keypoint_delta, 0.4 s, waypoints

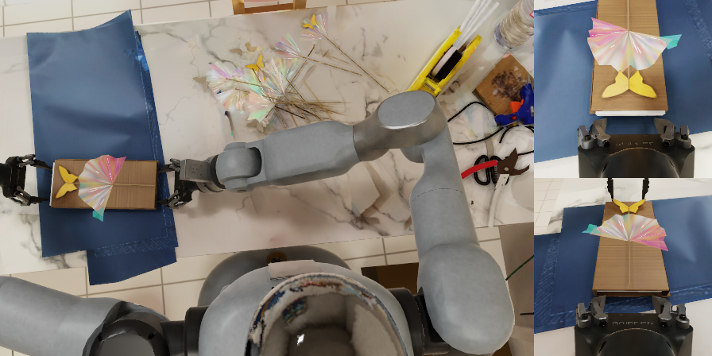R -258 1254 202, -70 72 0, 1 1 100, 71. L -523 1248 207, 41 91 -1, -2 0 -100, 73. Camera 1271, 0 98 18, 100 0 0

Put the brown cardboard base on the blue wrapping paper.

R521471500498498505498498495 L485490500500500505500500495
